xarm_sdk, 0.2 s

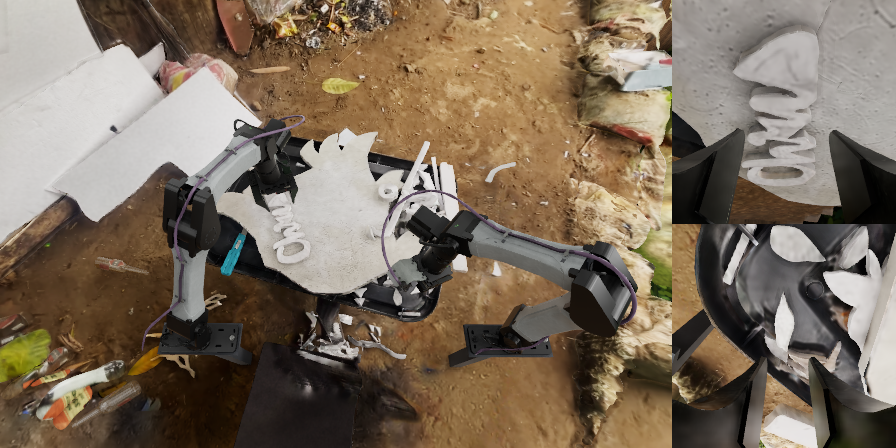R 142 -192 78, -22 28 -94, 87 49 -6, 34. L 371 209 84, 4 -1 -100, 35 -94 3, 69. Camera -150 19 961, 46 3 -89, 1 -100 -2
right.set_servo_cartesian([141.8, -192.4, 78.0, -176.4, -20.2, 117.9])
right.set_gripper_position(330)
left.set_servo_cartesian([370.7, 208.8, 84.5, 178.5, -1.9, 20.6])
left.set_gripper_position(676)

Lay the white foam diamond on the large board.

right.set_servo_cartesian([136.3, -194.2, 79.8, -176.4, -21.9, 118.4])
right.set_gripper_position(324)
left.set_servo_cartesian([354.2, 174.6, 114.2, 171.8, -9.0, 10.3])
left.set_gripper_position(683)
